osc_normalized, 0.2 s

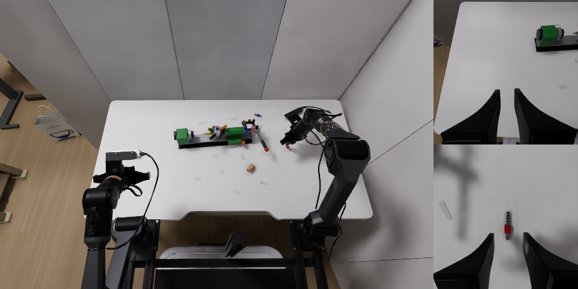R 385 -297 61, 10 10 -99, 52 -85 -4, 35. L 168 317 260, 64 4 -77, 6 -100 0, 17. Camera -126 32 1012, 46 0 -89, 0 -100 0

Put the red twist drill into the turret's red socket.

[0.002, 0.007, 0.013, -0.077, 0.062, -0.002, 0.08, 0.000, 0.000, 0.000, 0.000, 0.000, 0.000, 0.65]
